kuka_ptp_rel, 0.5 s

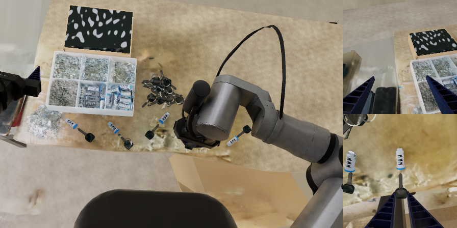R joints -66 -60 63 -115 -81 87 -7, 288 -171 38, -4 0 -100, -24 -97 1, 23. L joints -5 21 18 -138 29 81 90, 437 288 147, 83 -10 -55, -13 -99 -2, 103. Camera 150 9 857, 26 -14 -96, 4 -99 16

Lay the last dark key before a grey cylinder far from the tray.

R: PTP_REL {A1 1.00, A2 0.88, A3 0.99, A4 1.24, A5 1.45, A6 -1.14, A7 -0.40}
R: GRIP(17.4)
